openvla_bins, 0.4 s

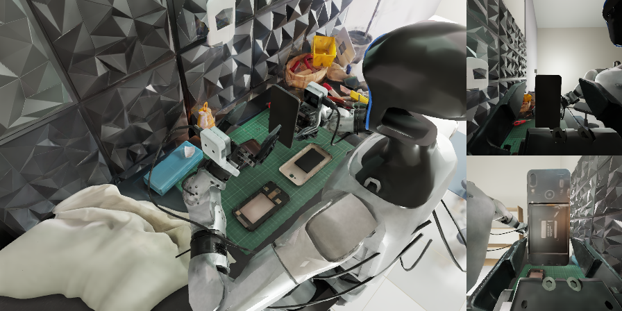R 112 -62 677, -66 27 -70, -70 -56 44, 69. L 48 -68 563, 61 -79 -4, 69 56 -46, 81. Camera 663, 0 -62 -78

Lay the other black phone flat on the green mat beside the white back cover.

141 123 160 165 161 102 170 128 128 128 128 128 128 254
